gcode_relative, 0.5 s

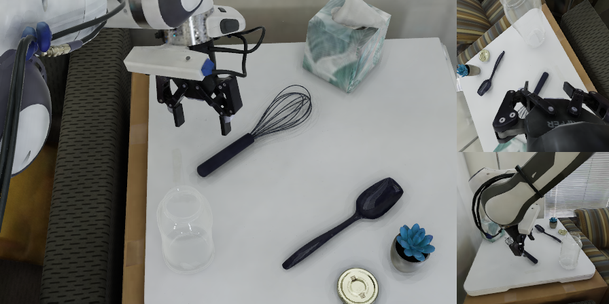R 634 225 100, -15 -39 -91, -47 84 -28, 88. Camera 272 -341 1002, 34 46 -82, 81 -59 0

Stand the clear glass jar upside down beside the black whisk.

G91 G1 X-67.4 Y-2.4 Z-0.2 A-18.3 B16.2 C21.0 S87.8
